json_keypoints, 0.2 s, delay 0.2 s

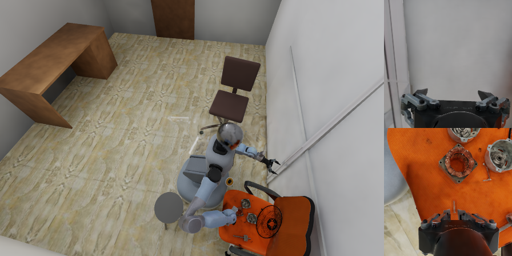R 254 -354 42, 19 8 -98, 94 -30 16, 17. L 544 199 169, 96 -16 -23, -16 -99 1, 103. Camera 20 -667 1760, -21 52 -83, 93 37 0
{"right": {"points": [230.5, -364.5, 159.5, 236.5, -348.9, 39.2, 270.9, -360.0, 45.1]}, "left": {"points": [429.0, 218.1, 196.8, 534.4, 138.4, 169.6, 553.9, 260.3, 167.9]}}

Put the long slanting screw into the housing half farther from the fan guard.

{"right": {"points": [235.0, -370.0, 151.9, 239.9, -353.4, 31.8, 274.6, -363.5, 37.3]}}
